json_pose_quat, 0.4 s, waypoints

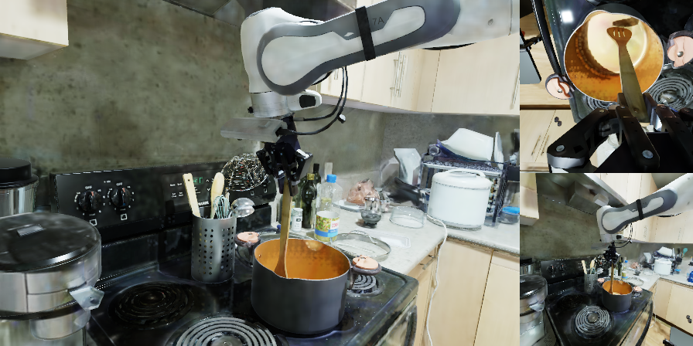R 566 -39 295, -4 -32 -95, 100 -9 -1, 25. Camera 204 517 440, 61 -77 -17, -77 -63 6
{"arm": {"position": [0.566, -0.039, 0.295], "rotation": [0.104, 0.726, 0.668, -0.124], "gripper": 0.025}}

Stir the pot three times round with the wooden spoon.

{"arm": {"position": [0.503, -0.104, 0.295], "rotation": [0.108, 0.726, 0.669, -0.118], "gripper": 0.000}}
